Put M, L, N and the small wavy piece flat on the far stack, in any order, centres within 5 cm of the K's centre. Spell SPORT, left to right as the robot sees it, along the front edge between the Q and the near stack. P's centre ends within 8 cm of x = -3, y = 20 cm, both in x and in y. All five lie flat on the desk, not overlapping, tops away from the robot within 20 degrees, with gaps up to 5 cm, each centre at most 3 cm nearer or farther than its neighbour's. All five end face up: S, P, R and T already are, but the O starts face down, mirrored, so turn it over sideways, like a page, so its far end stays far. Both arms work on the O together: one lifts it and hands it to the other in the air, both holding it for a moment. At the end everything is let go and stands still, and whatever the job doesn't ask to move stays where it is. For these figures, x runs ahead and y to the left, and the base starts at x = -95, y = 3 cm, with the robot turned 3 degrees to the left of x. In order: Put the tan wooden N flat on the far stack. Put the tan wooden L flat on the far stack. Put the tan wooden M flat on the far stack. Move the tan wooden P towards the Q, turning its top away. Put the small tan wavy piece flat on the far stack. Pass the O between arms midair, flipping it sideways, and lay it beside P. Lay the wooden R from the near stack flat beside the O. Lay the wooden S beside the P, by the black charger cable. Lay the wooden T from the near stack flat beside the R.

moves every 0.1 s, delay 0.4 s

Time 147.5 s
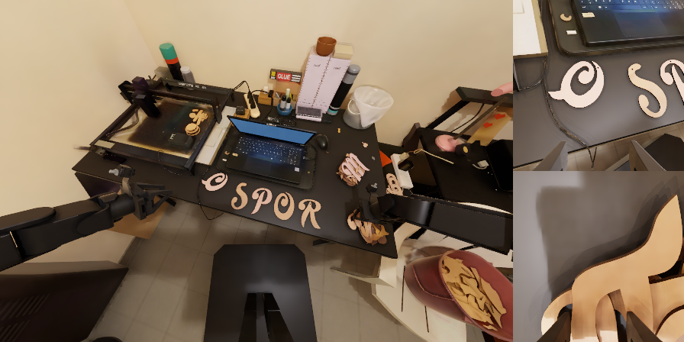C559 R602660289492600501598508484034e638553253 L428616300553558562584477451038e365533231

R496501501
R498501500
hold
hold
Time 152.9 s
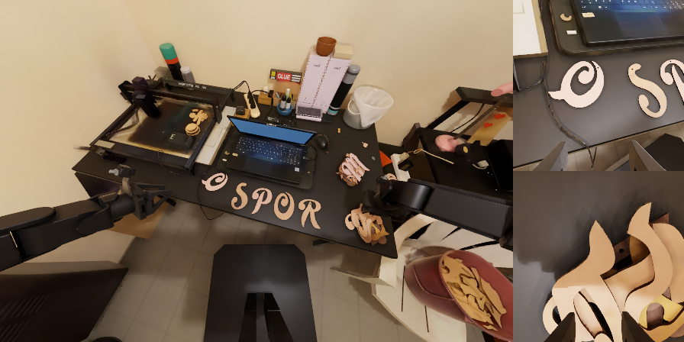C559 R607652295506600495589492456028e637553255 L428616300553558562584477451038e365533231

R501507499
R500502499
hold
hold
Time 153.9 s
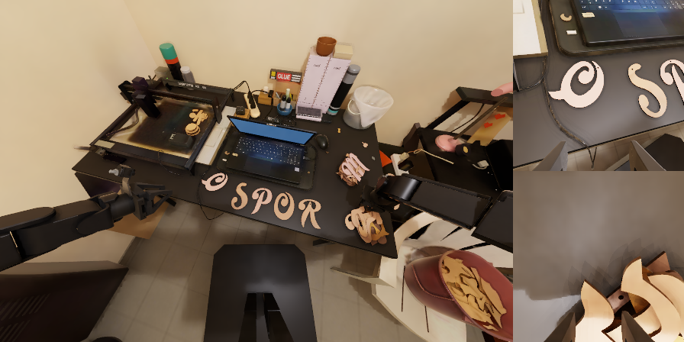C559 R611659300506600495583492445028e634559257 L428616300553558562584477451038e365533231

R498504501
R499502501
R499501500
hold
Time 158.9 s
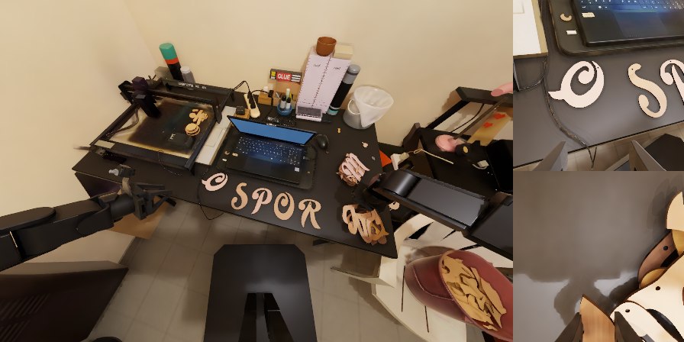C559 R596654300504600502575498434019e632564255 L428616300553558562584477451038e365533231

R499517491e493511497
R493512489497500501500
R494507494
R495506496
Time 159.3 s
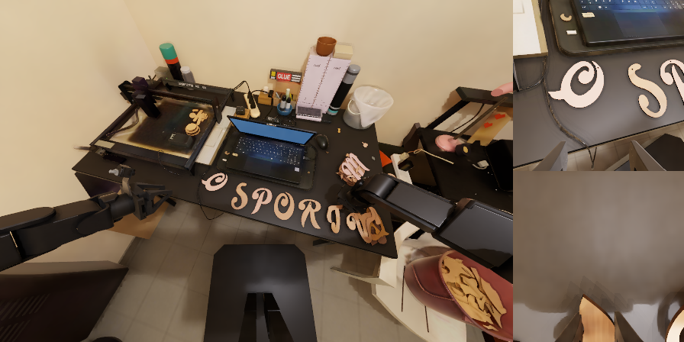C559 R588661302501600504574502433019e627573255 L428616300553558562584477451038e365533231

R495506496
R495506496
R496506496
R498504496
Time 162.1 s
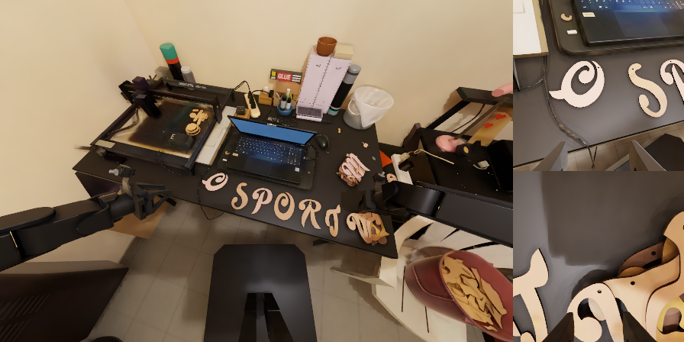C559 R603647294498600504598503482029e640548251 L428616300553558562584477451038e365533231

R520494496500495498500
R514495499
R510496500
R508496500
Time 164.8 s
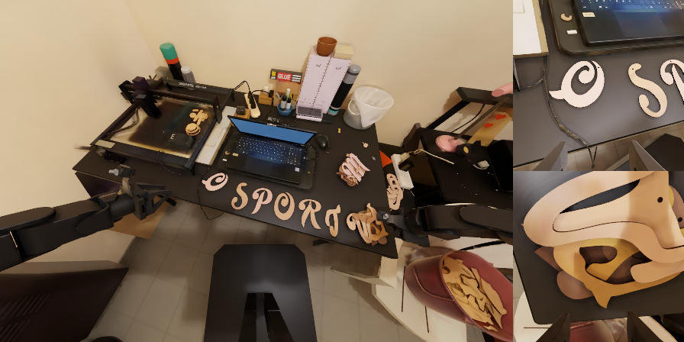C559 R619649275503600503525497597034e644533246 L428616300553558562584477451038e365533231

R493521494
R495513494
R494507496
R492505496
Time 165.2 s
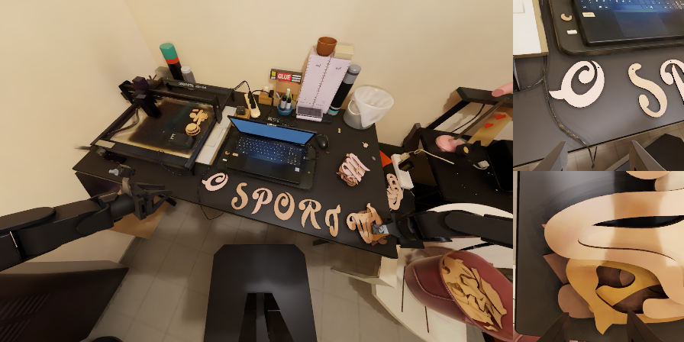C559 R616655274501600504503496600034e643538248 L428616300553558562584477451038e365533231

R491505496
R492505496
R491505496
R493504497
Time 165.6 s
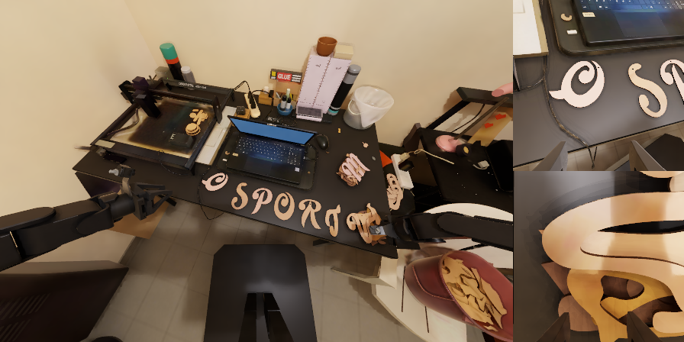C559 R617658273501600503503497600034e642540250 L428616300553558562584477451038e365533231

R496502499
hold
hold
hold
R499502499
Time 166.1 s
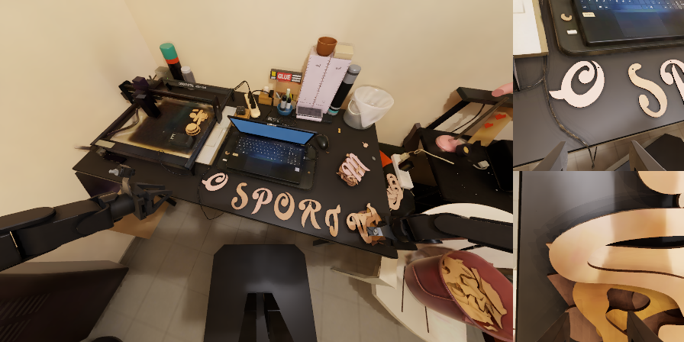C559 R615659272500600502502498600034e642542250 L428616300553558562584477451038e365533231

R498503499
R498505498
R499507498
R500507498
R501507498
R502505500
R502505499
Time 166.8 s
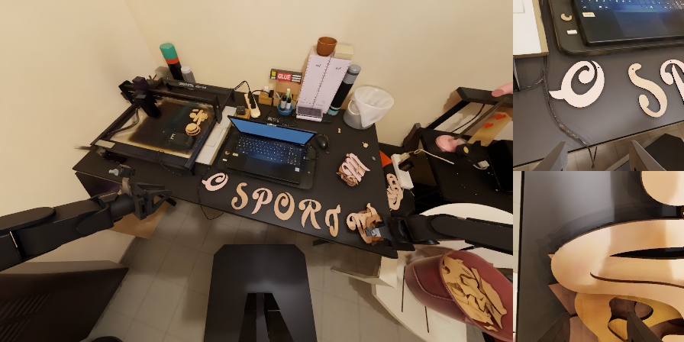C559 R614660272500600502502498600034e641543250 L428616300553558562584477451038e365533231

R502503500
R502501499
hold
hold
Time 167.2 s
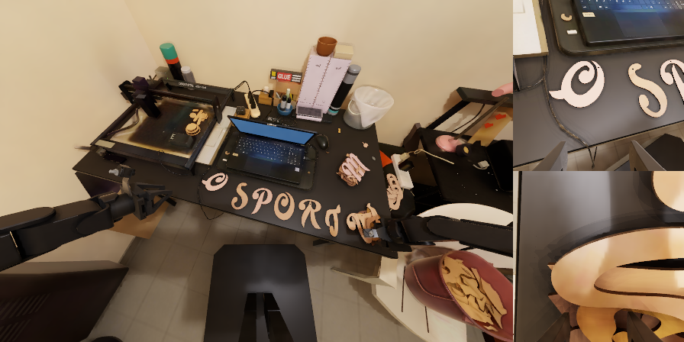C559 R614663272500600502502498600034e641545251 L428616300553558562584477451038e365533231

R502500500
R502500500
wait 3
R501500500500500500482
R501500500500500500482
R500499500500500500490
R500499500500500500494
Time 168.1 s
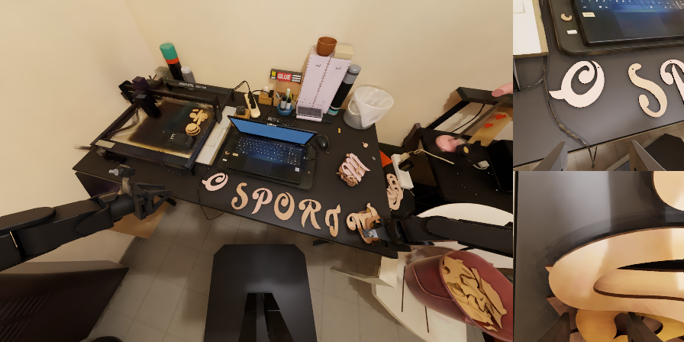C559 R614663272500600502502498600034e641545251 L428616300553558562584477451038e365533231

R500499500500500500494
R500499501500500500494
R500499501500500500504
R501499501
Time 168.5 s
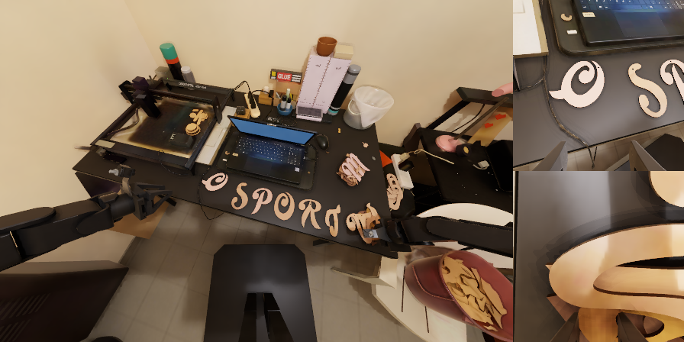C559 R614664271500600502502498600023e641545251 L428616300553558562584477451038e365533231

R503499502
R504499502
R507499502
R509499502
R511499501
R511499502
R510499502
R510499503
R510499503
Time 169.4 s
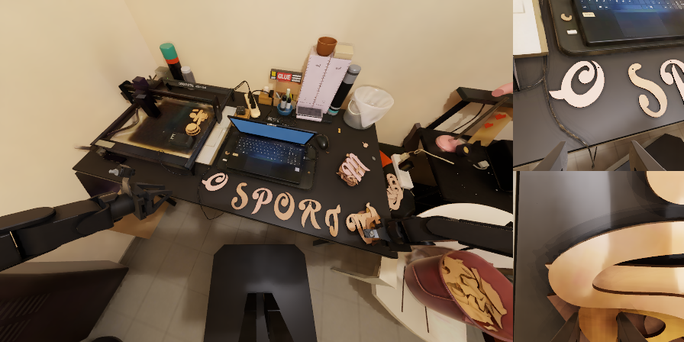C559 R614664271499600502502498600022e641545251 L428616300553558562584477451038e365533231

R510499503
R509499503
R509499503
R509499503
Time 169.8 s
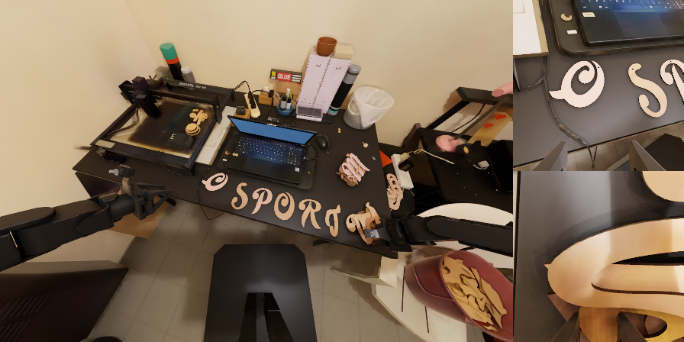C559 R615664271498600501502499600022e641545251 L428616300553558562584477451038e365533231

R509499502
R509499503
R509499502
R509499503
R508499502
R507499501
R507499501
R506499501
R506499501
R505499500
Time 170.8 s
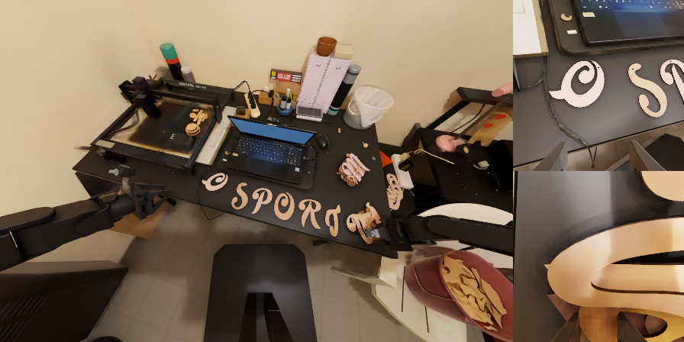C559 R615664272498600501501499600022e641545251 L428616300553558562584477451038e365533231

R505499500
R505499500
R505499500
R505499500
R505499500
R505499500
R505499500
R505499500
R505499500
R506499500
R506499500500502499500
R509498501500504499500
R510498501500505499500
R512498501500506499500
R511498502501507499500
R509498502501505499500
R506498501500503500500
R502498501
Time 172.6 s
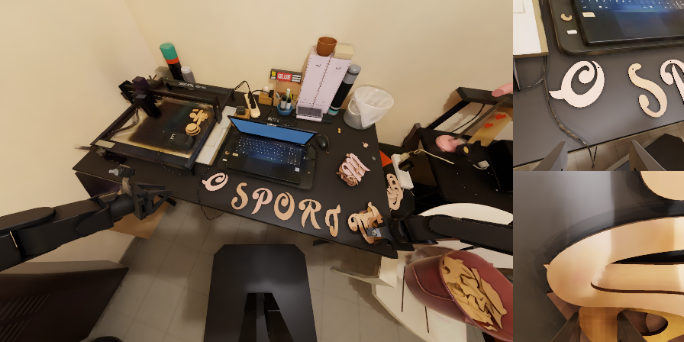C559 R617664272499600501505499600022e641545251 L428616300553558562584477451038e365533231

R501498502
R501498501
R501498501
R500498501
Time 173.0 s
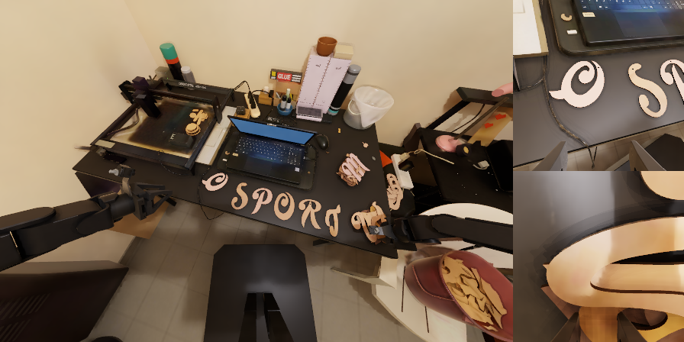C559 R620664272500600502509498600022e641544251 L428616300553558562584477451038e365533231

R499498501
R497498501
R496499500
R497499500
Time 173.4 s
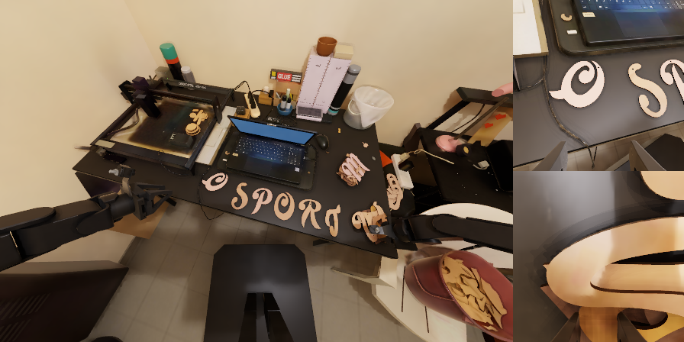C559 R621664273500600502510498599022e641544251 L428616300553558562584477451038e365533231

R497499499
R498499499
R498500499
R498500499
R498500499
R497500499
R496500499
R494500500
R494500499
R493501500
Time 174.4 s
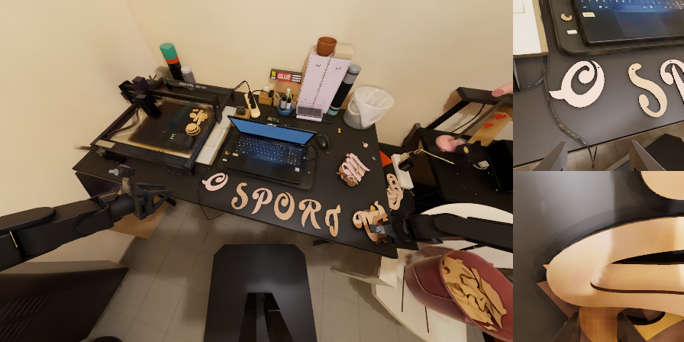C559 R621663273500600502511498599022e641544251 L428616300553558562584477451038e365533231

R492501499500499500500
R493501500
R492501500
R494502501
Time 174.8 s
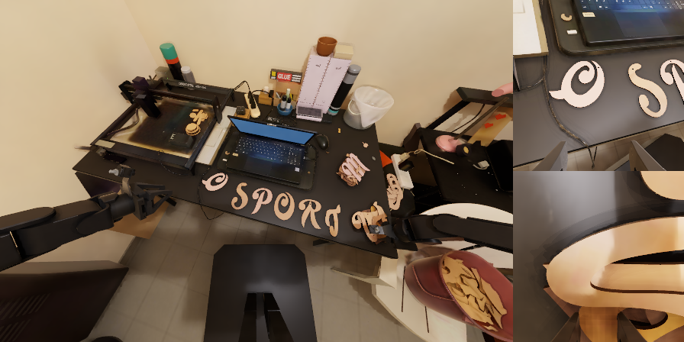C559 R620663272500600501511499599022e641544251 L428616300553558562584477451038e365533231

R495502501
R496502501
R497502501
R497502501
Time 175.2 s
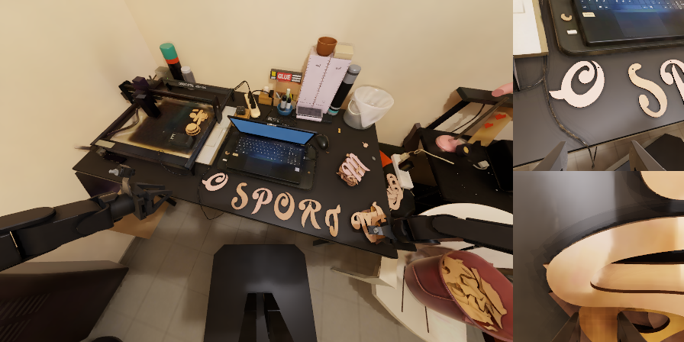C559 R619663272501600501510498599022e641544250 L428616300553558562584477451038e365533231

R497501501
R497501501
R497501500
R497501500
R498501500
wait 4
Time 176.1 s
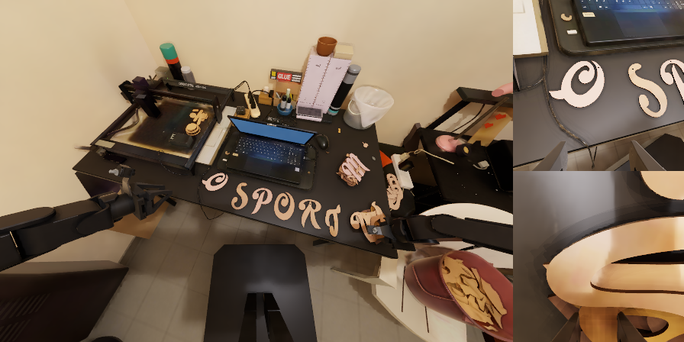C559 R618663272501600502510498599022e641544251 L428616300553558562584477451038e365533231

R500500499500499500514
R501500500500499500511
R501500499500499500506
hold
hold
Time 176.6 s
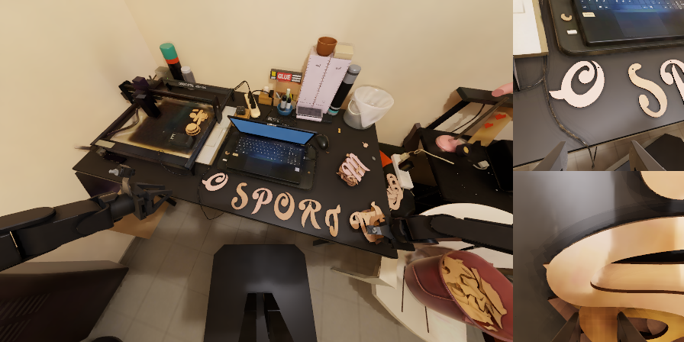C559 R618663272500600502510498599023e641544251 L428616300553558562584477451038e365533231

hold
R500492500
R500484500
R500468500
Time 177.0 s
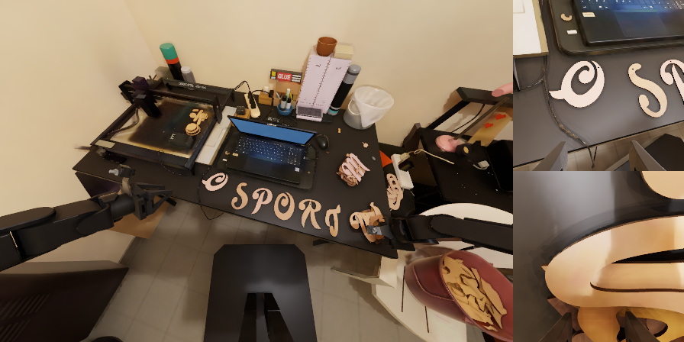C559 R618663272501600502510498600032e641544251 L428616300553558562584477451038e365533231

R507454500
R510443507502517500500
R507441509503531500500
R507448506503528499500
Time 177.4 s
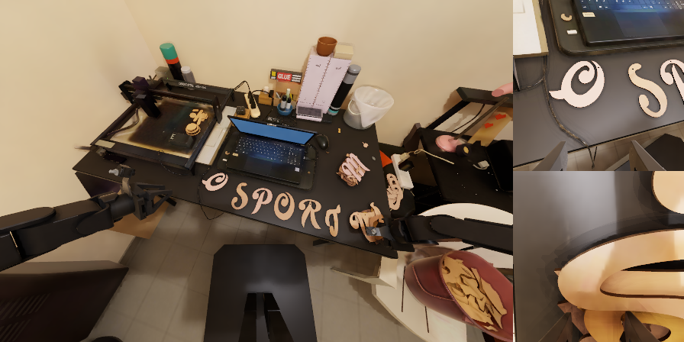C559 R616661271500600500508500600032e642542250 L428616300553558562584477451038e365533231

R505454504503525500500
R504466505503518501500
R503473505502512500500
R504484505501507499500
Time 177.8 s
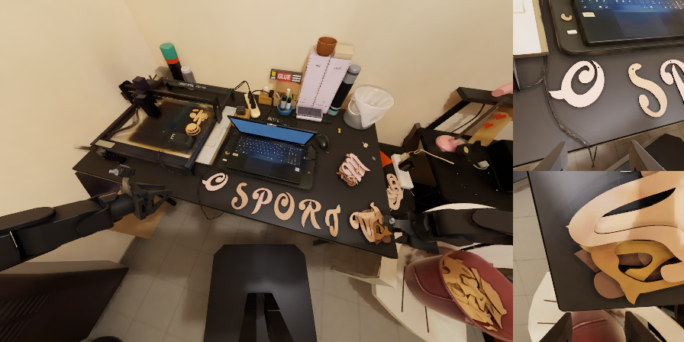C559 R619643270500600499536501593032e645528243 L428616300553558562584477451038e365533231

R502490505
R503493505
R503493504
R503493504
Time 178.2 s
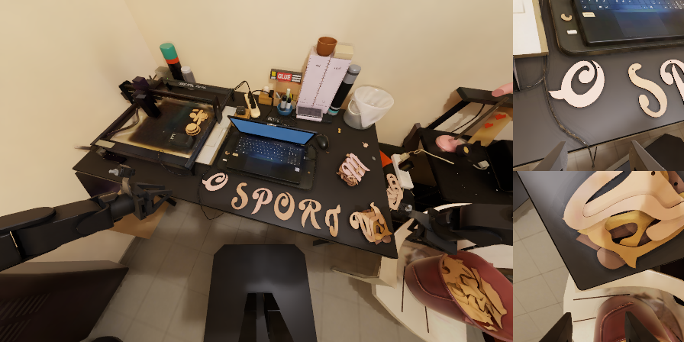C559 R620632270500600499558501582032e646519238 L428616300553558562584477451038e365533231

R503493504
R503495503
R502497502
R500498501
hold
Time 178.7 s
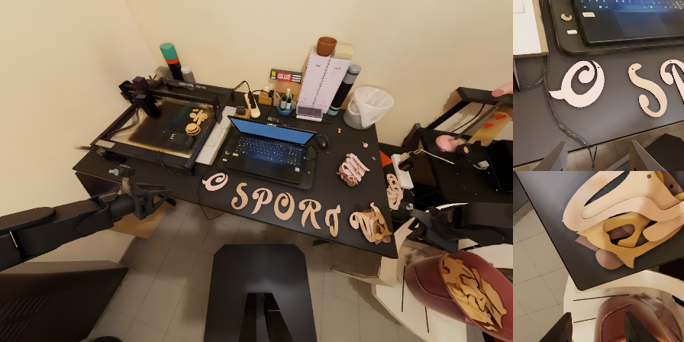C559 R620631271500600500558500582032e646518237 L428616300553558562584477451038e365533231

hold
hold
hold
hold
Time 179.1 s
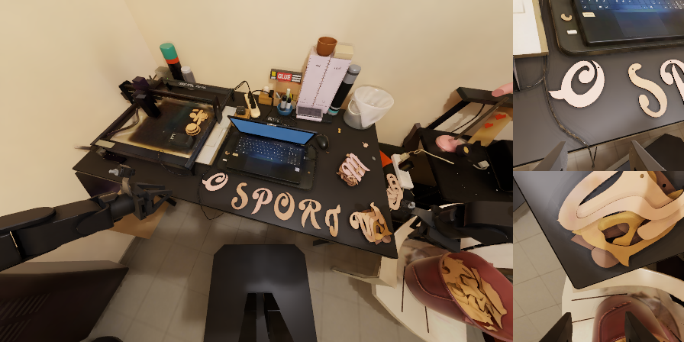C559 R620630271500600501558499581032e646517237 L428616300553558562584477451038e365533231

hold
hold
hold
hold
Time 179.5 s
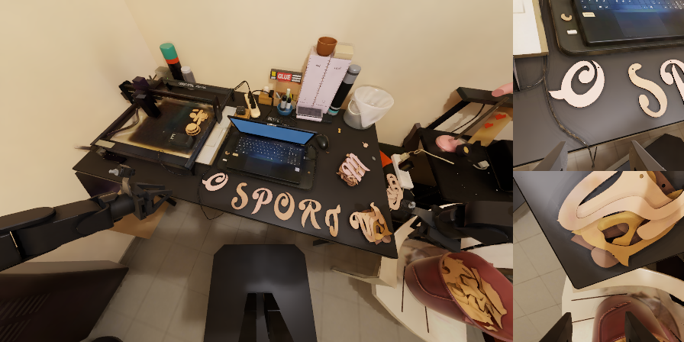C559 R620630271500600501558499581032e646517237 L428616300553558562584477451038e365533231

hold
hold
hold
hold
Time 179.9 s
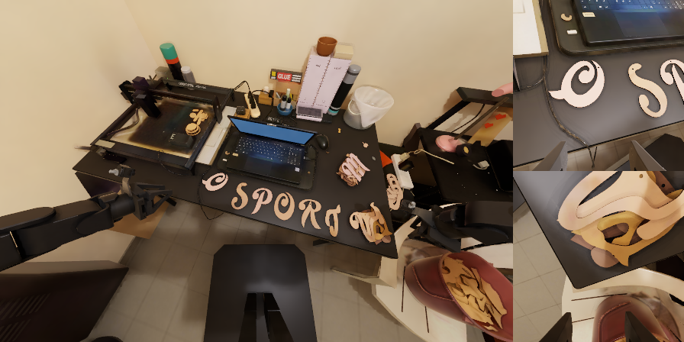C559 R620630271500600501558499581032e646517237 L428616300553558562584477451038e365533231

hold
